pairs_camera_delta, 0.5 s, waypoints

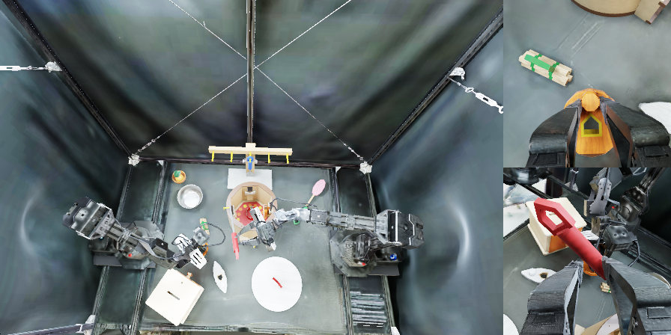R -42 249 935, -88 44 17, -43 -90 9, 18. L -208 325 1139, 34 -1 94, 71 66 -25, 16. Camera 1252, 1 -44 -90

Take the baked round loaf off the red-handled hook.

R: position x=+0 y=-2 z=+1 rotation rx=+0.1 ry=+0.2 rz=+0.5 grip=-4 | L: position x=-13 y=+24 z=+41 rotation rx=-2.0 ry=-3.3 rz=+2.9 grip=-14
